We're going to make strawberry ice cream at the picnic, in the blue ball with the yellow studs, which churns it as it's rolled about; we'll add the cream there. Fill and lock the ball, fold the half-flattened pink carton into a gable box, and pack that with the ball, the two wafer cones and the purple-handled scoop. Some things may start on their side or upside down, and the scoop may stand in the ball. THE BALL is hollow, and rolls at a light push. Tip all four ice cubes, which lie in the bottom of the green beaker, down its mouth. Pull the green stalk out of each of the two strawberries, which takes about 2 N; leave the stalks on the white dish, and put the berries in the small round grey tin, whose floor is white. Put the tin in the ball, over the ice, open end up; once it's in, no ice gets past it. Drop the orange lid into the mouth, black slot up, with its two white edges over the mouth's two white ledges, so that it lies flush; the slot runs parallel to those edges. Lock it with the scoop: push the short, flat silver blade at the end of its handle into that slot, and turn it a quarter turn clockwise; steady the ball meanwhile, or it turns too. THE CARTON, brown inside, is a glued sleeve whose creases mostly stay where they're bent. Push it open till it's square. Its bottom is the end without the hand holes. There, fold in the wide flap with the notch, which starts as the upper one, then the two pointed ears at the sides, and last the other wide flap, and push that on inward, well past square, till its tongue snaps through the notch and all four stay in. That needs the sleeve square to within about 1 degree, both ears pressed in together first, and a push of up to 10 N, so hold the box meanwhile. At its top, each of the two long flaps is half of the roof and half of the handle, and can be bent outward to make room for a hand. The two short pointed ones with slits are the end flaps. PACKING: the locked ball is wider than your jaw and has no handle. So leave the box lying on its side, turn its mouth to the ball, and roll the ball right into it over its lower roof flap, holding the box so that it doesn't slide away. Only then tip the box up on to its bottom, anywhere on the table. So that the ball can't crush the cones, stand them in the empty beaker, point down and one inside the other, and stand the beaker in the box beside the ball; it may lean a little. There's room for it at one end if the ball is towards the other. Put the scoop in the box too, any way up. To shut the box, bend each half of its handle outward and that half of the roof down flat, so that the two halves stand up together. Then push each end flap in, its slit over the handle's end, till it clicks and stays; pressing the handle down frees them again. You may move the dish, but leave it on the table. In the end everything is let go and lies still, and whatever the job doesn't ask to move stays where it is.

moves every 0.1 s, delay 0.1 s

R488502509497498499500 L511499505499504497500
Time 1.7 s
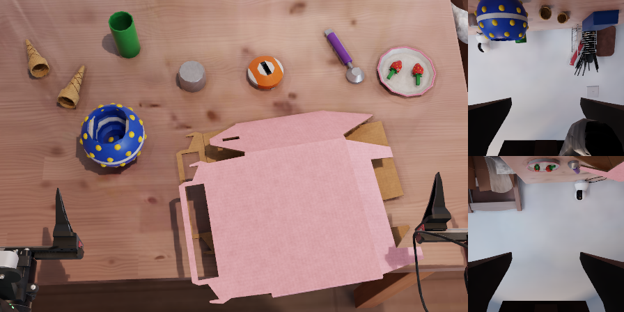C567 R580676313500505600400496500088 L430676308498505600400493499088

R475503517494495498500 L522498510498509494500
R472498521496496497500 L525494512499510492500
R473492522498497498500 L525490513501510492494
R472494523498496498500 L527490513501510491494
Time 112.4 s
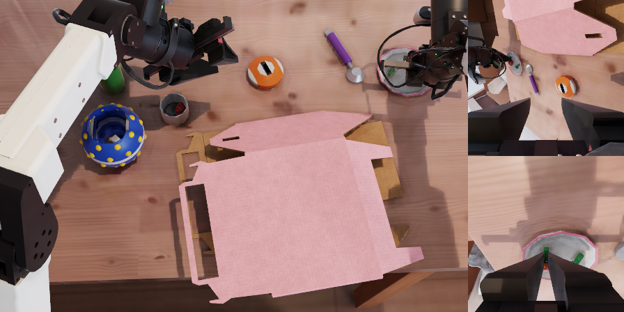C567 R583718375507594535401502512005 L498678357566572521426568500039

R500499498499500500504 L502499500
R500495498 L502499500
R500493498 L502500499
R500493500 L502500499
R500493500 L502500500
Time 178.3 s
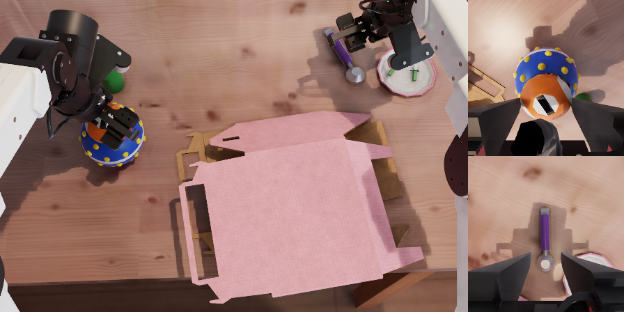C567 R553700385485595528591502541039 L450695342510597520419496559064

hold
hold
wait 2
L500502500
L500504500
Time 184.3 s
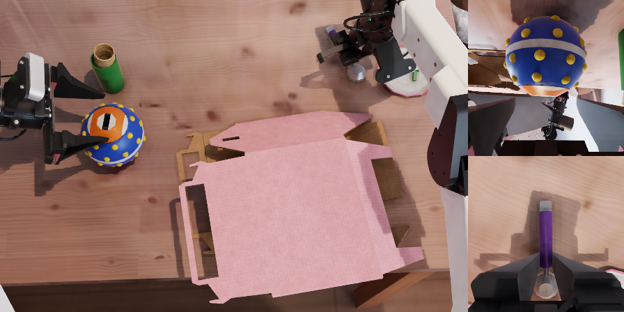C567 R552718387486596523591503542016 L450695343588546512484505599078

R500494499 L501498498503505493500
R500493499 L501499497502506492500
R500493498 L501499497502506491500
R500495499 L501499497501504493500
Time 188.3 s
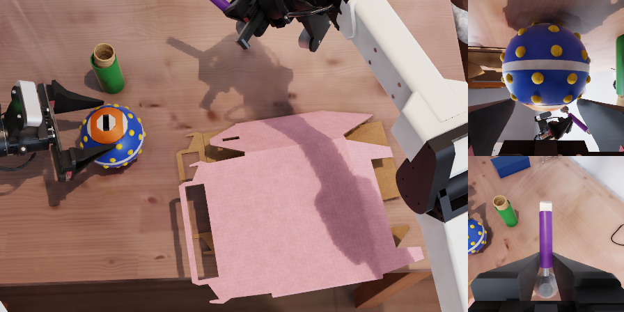C567 R496677381432568528544506590016 L450699342590533529469500595079

R492500501535466487490 L498496501499499503500
R499501504545460482490 L499495502500504502500
R500502503547458480490 L500493502501508501500
R499503502548457479490 L501496500501514500500
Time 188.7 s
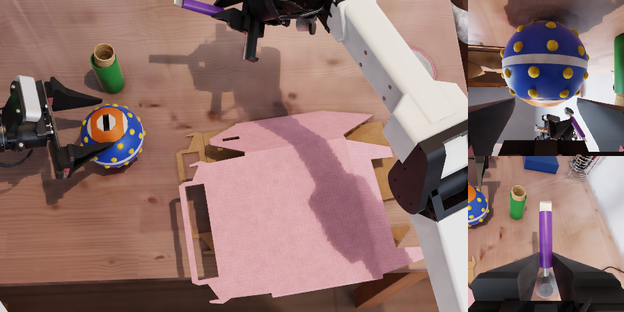C567 R492676380431567528504465594016 L450697343589536527470501596079

R499502502548457479490 L501498497501518500500
R499502502549457479490 L502499495501521500500
R499502502549457479490 L502499493501522500500
R499502503549456479490 L502500492500515501500
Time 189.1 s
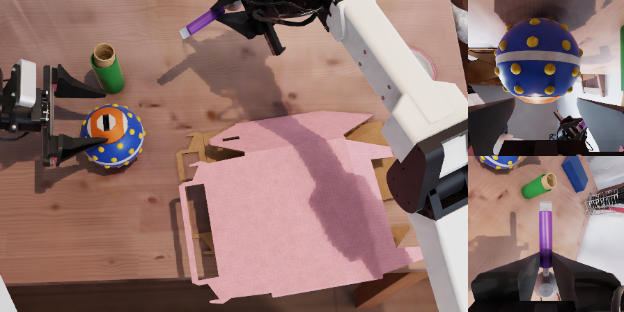C567 R492676381432567529456430557015 L449697344593535511488501599079

R498499504550456480490 L501500492500508501500
R498500503549457479490 L500500497501503501500
R499502502549457479490 L500501498
R498502503549456479490 L500501498
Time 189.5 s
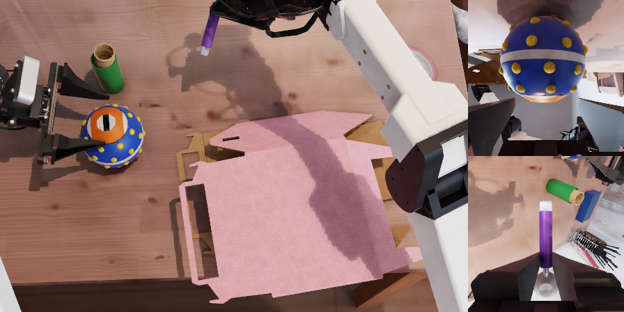C567 R492676381431566531428433482015 L450696342594534500500500600079

R498500503550456479490
R484498496536466490490
R471499488521476500490
R469494487511484505490
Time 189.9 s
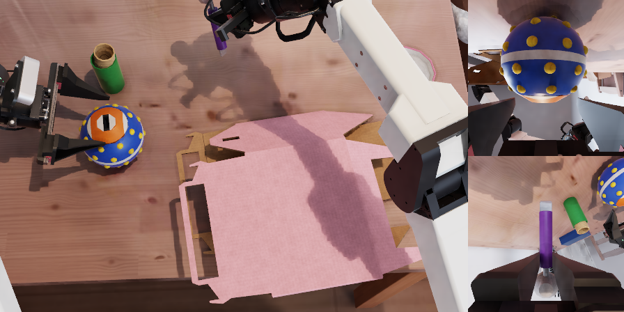C567 R491678380430565531442473423015 L450696342594534499501500600079

R467490486509485508490
R467491485508485509490
R473493488507488507490
R472494485507487508490
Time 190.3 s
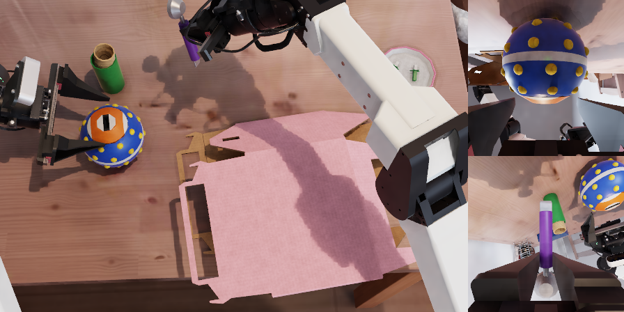C567 R479677372421557521460478411016 L450697342594535499501501600079

R470496482508485508490
R476496485507488507490
R474494482508487509490
R474495478508485509490
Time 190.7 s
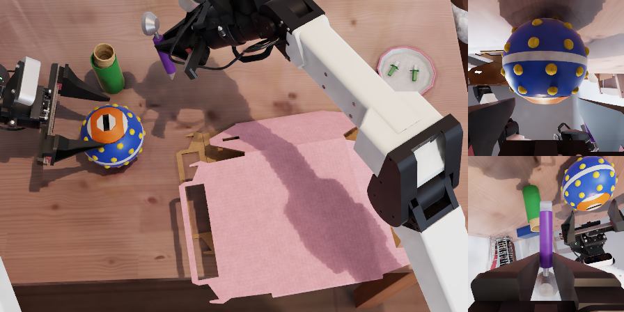C567 R471677366415552514473480406016 L450697342594535499501501600079

R480491484507488508490
R477490481508487509490
R475493478508486510490
R480493482507488508490
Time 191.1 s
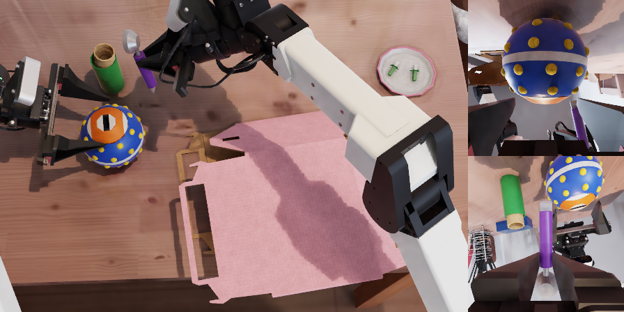C567 R463678358410544503489484402016 L450697342594535499501501600079

R479492481507488508490
R481494483507488508490
R481496483507488508490
R486500488505491506490
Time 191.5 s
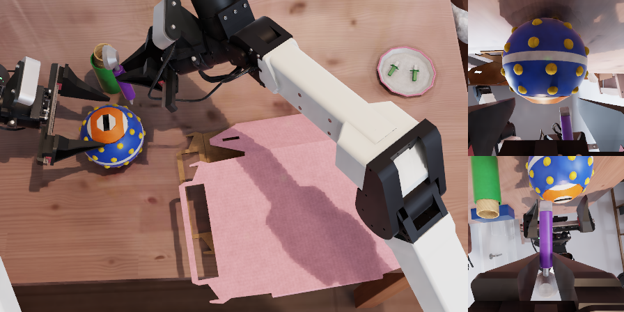C567 R456676351407537494502490401016 L450697342594535499501501600079

R489499491504493506490
R490498492504493505490
R489499490504493505490
R490500490503493504490
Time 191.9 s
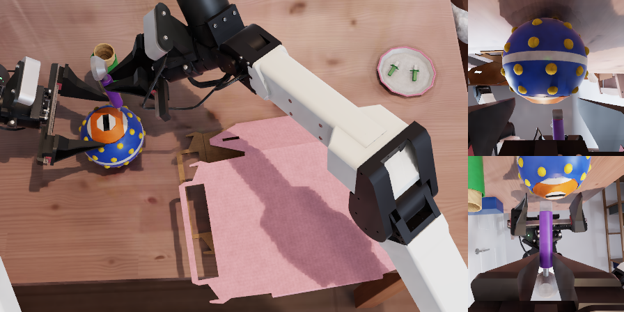C567 R453675348406534489509493401016 L450697342594535499501501600079

R492500492503494504490
R493500494503495504490
R493500493502495504490
R492501493502494504490
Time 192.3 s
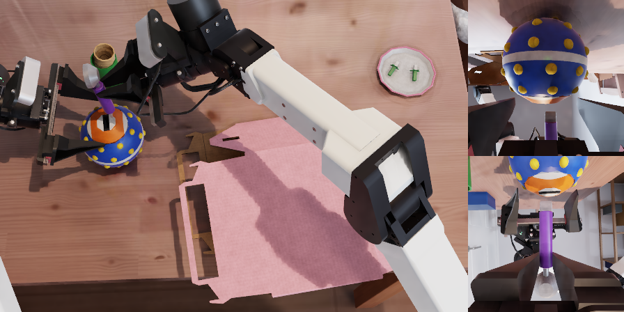C567 R450675344406531485514496401016 L450697342594535499501501600079

R494501494502495504490
R497501496502497503490
R498500498502498502490
R498496500502498503490
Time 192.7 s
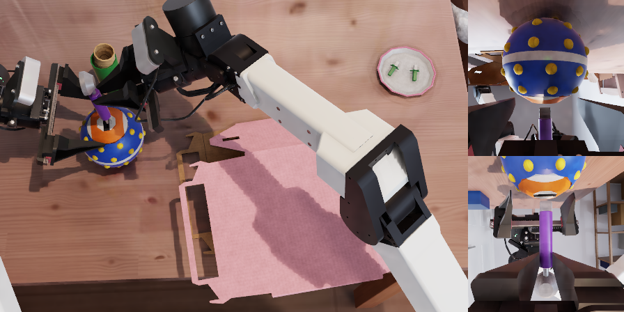C567 R449677343406530483517496402016 L450697342594535499501501600079

R499495500502498503490
R499497499502498502490
R499497499502498502490
R499497499501498502490
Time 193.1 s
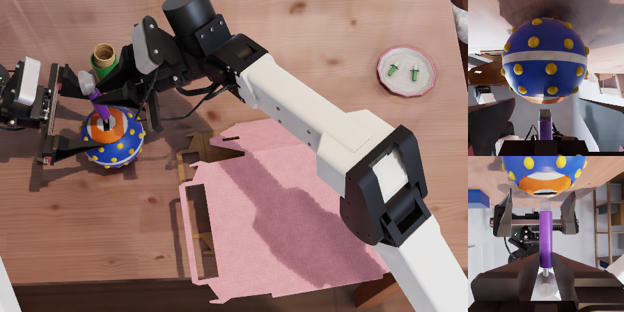C567 R448676343406530483517497402016 L450697342594535499501501600079

R499497500501498502490
R499498500501498502490
R499500499501498502490
R499502499
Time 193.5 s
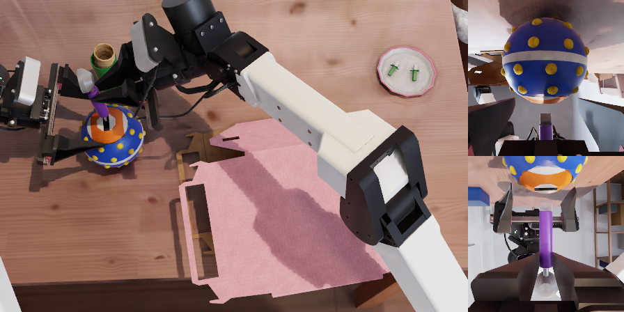C567 R448675343406530483517498402016 L450697342594535499501501600079

R499502499
R499500500501498502490
R499500500501498502490
R499503499502500505490
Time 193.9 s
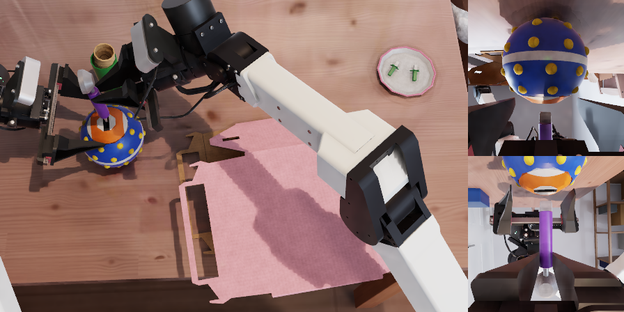C567 R448675343406530483517497402016 L450697342594535499501501600079

R499508499504502507490
R498505500504501507490
R497500502504501505490
R499504502502500503490
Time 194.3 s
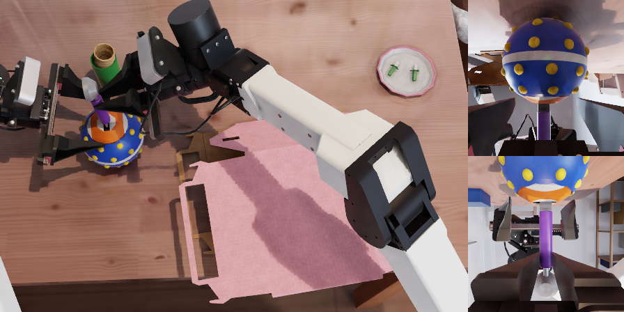C567 R449679342405527485516499401016 L450697342594535499501501600079

R499506501501500502490
R499506501501500501490
R500506501500500500490
R500507501
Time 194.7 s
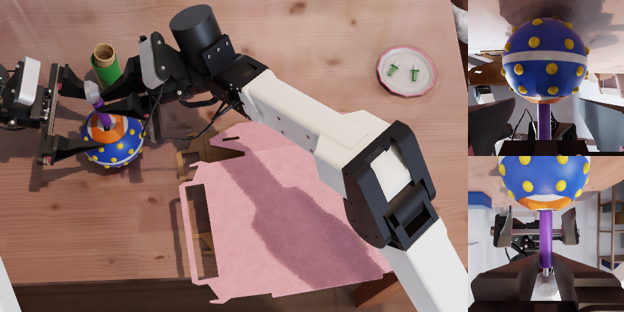C567 R449681342405526485515499401016 L450697342594535499501501600079

R500509501499499500490
R500511501499500499490
R501514501
R501513501
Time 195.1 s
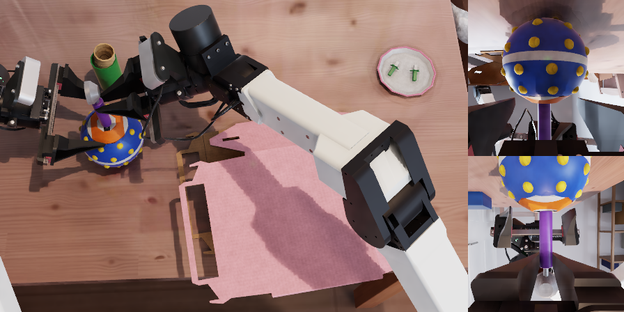C567 R448682342405526485515499401016 L450697342594535499501501600079

R501513501
R500513501
R500513501498500498490
R500512501498500498490
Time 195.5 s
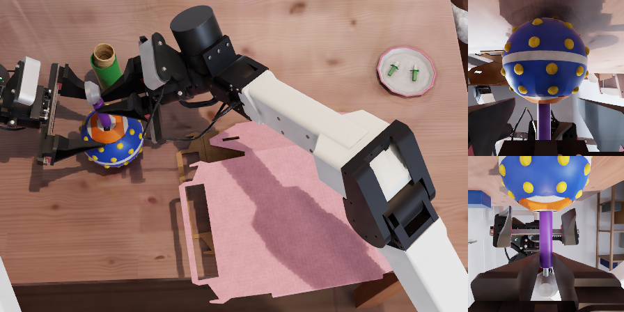C567 R449682342405526485516500401016 L450697342594535499501501600079

R501513501
R501513501
R501513501
R501513501
R501513501
R500513501
R501513501
R500511501
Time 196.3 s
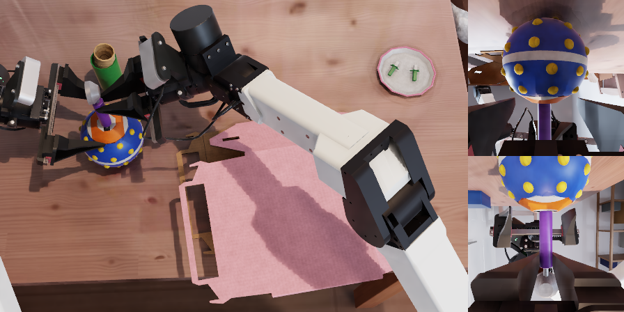C567 R449682342405525485516500401016 L450697342594535499501501600079

R500512501
R500511501
R500511501
R500511501
R500511501
R500511501
R501510501
R501510501499502498490
R501510501499502497490
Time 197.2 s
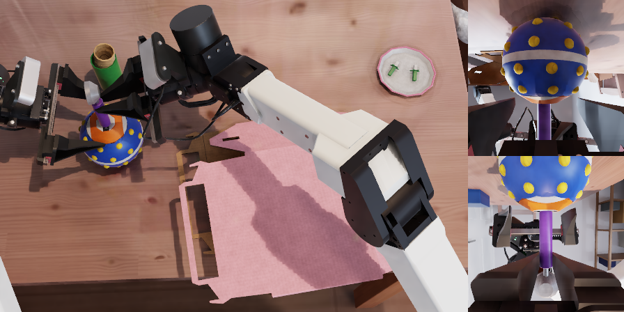C567 R448682342404525484517500401016 L450697342594535499501501600079

R501510502498502497490
R501510502498502497490
R501510501498502497490
R501510501498502497490
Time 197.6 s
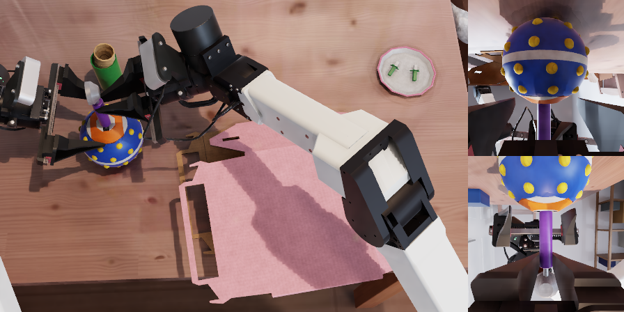C567 R448682342404524484517500401016 L450697342594535499501501600079

R501510501498501497490 L500506500500500499500
R501510501498502497490 L500511499500501498500
R501510501499502497490 L500513498
R500510501499501497490 L499512498499501500500
R500510501498501497490 L498513498500502502500
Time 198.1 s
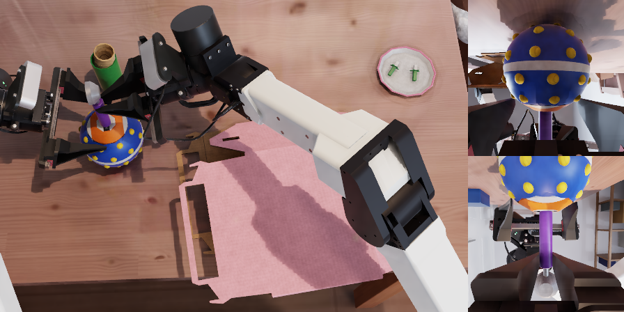C567 R448682342404524484517500401016 L450699342594533498502501600079

R501510501498502497490 L497516497500503504500
R500505501500505499490 L497515498501502504500
R499501501501508500490 L497514498501502504500
R499498502501510500490 L497514498501502504500
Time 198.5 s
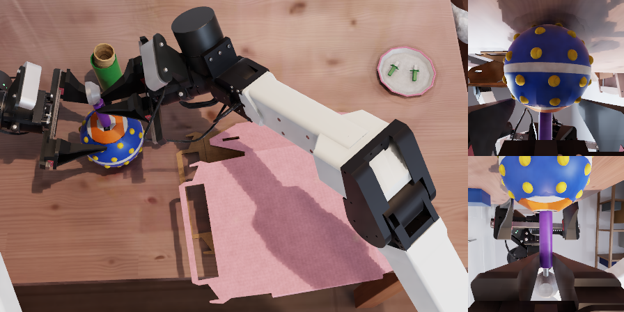C567 R449682342404524486515501401016 L450699341595532499501502600079

R498497502501508500490 L497514498501502504500
R498498502500512500490 L497514498501501505500
R499499501500518499490 L497514498501500505500
R498498502500522499490 L497515498501500505500
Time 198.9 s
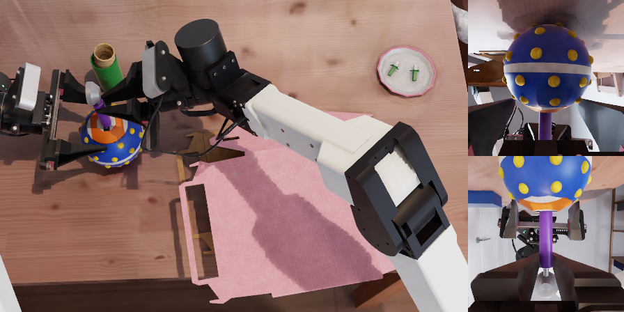C567 R449682342403524495505501400016 L450699341595531500499502600079

R498498503500523500490 L497514498501500505500
R499498503500523500490 L497514498501500505500
R500498502500523500490 L497515498500500505500
R500498502500523500490 L498515498500500506500
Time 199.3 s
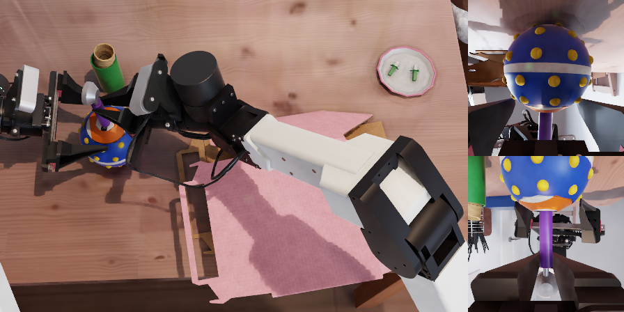C567 R448682342406526522478502403016 L450699342595531504496502600079

R501498502500522500490 L498515497500500506500
R501499502500522500490 L497515497500500506500
R501499502500522500490 L497515498500499506500
R502499502500522500490 L498515497500499506500
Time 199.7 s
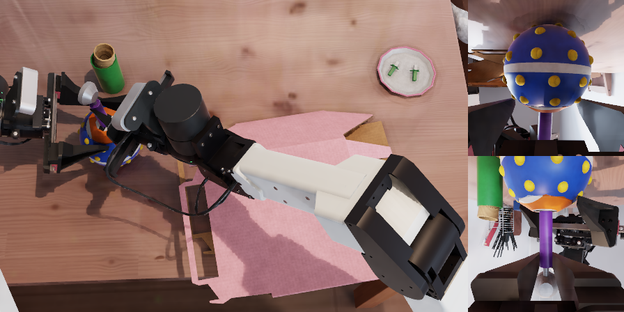C567 R448682343418526550449504414016 L450699342595531508491502600079

R502500502500522500490 L498515497500500506500
R502500502500522501490 L498515497499500506500
R503500503500523501490 L498515498499499506500
R503500503500523500490 L498516498499499506500
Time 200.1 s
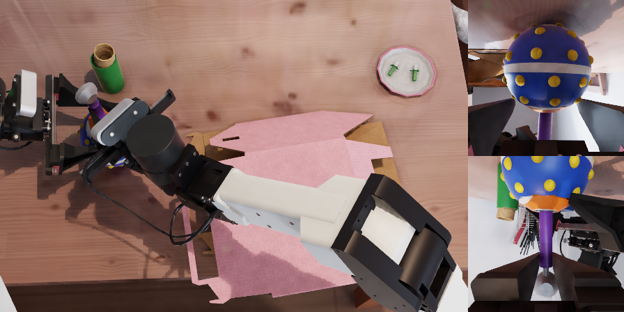C567 R448682343435526571427505432016 L450699342594531512487502599079

R503499503499522500490 L498516498499499506500
R503499503499522500490 L498516498499499507500
R503500503500522501490 L498516498499499507500
R504499502500522501490 L498516498499499507500
